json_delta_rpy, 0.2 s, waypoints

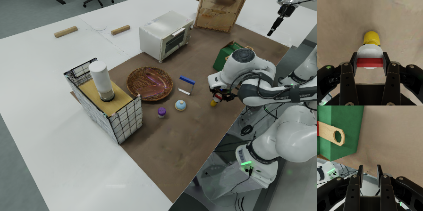R 338 -259 222, -2 50 -86, 5 -86 -50, 26. L 325 320 72, 2 -27 -96, 100 4 1, 44. Camera 241 956 716, 35 -45 -82, -73 -68 6

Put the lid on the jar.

{"right": {"position": {"x": 0.2, "y": 0.2, "z": -0.2}}, "left": {"position": {"x": 3.4, "y": 0.8, "z": -4.3}, "rotation": {"roll": 0.5, "pitch": 0.5, "yaw": -0.1}, "grip": 0.05}}
